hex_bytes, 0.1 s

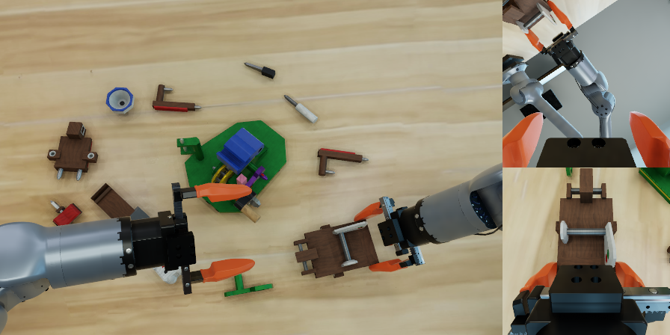R 184 716 98, -50 86 -11, -23 0 97, 72. L -11 519 87, 96 20 18, -4 -55 83, 85. Camera 756, 0 95 30, 100 0 0

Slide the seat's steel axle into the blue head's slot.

83380B7D07AC85F81A5D48008008008008008000D6
